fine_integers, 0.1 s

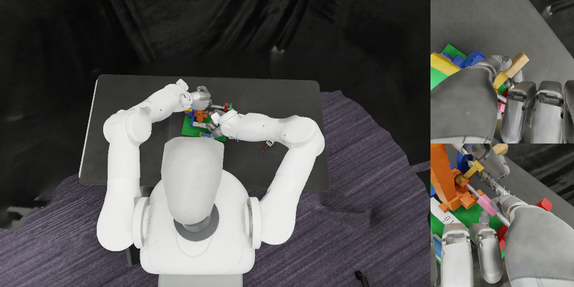R 499 -60 83, 82 47 -33, 47 -21 86, 11, tips -35 -89 192, -34 -106 192, -17 -77 100, 3 -78 93, 23 -84 83. L 576 -15 103, 71 -16 -69, -21 -98 1, 12, tips -41 84 194, -40 105 194, -20 75 101, 1 77 96, 18 80 85. Camera -9 -42 1240, 30 -2 -95, -2 -100 1
49882,-5989,8275,15511,17099,15560,1116,-3481,-8887,19188,-3362,-10638,19178,-1723,-7734,9982,273,-7841,9319,2263,-8373,8338,57619,-1455,10254,27906,-2878,11941,1239,-4090,8417,19363,-4017,10510,19431,-1966,7495,10055,76,7702,9564,1808,8029,8538

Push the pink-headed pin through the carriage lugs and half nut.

49844,-6159,8372,15421,17226,15513,0,-3519,-8802,19241,-3372,-10674,19195,-1723,-7734,9981,272,-7841,9318,2263,-8373,8338,57646,-1427,10267,27874,-2874,11925,0,-4114,8377,19389,-4003,10468,19410,-1965,7493,10058,82,7694,9573,1801,8042,8529
